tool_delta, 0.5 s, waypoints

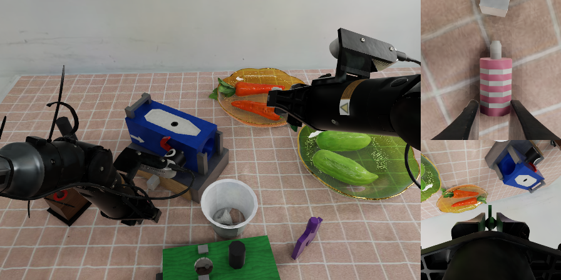R 109 292 355, -35 59 72, -92 -35 -16, 17. L -160 510 303, 8 97 22, 93 1 -36, 19. Camera 529, -2 71 70, 100 3 0

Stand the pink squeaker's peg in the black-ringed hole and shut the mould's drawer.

R500499500499500500483 L498500503500498499513
